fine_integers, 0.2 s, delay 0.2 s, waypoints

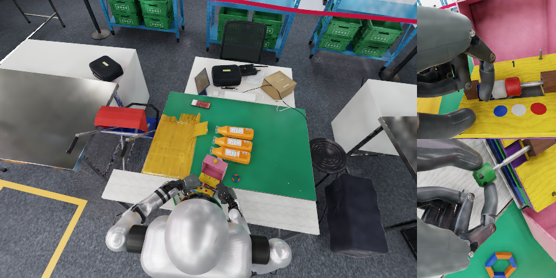R 349 -95 59, 31 68 -66, 92 -39 3, 17, tips 21 109 110, 9 127 137, -4 97 79, -24 102 82, -45 98 76. L 375 47 59, 17 -37 -91, -37 83 -41, 14, tips 6 -110 109, -3 -124 139, -11 -95 78, -31 -98 78, -52 -94 71. Camera -85 -23 1341, 54 2 -84, 8 -100 3
34902,-9504,5886,-20934,-14112,-9748,1663,2081,10873,11014,883,12711,13728,-418,9687,7861,-2377,10197,8232,-4516,9846,7570,37513,4687,5925,-6172,29241,-6256,1356,607,-11015,10928,-323,-12403,13877,-1137,-9529,7766,-3095,-9831,7824,-5161,-9412,7129

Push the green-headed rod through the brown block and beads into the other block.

35235,-8674,5886,-20767,-14143,-9844,0,2077,10867,11025,881,12733,13738,-419,9687,7861,-2378,10201,8221,-4516,9846,7570,37314,4670,5725,-6188,29253,-6253,1268,595,-11000,10955,-344,-12515,13932,-1137,-9529,7766,-3095,-9831,7824,-5161,-9412,7129
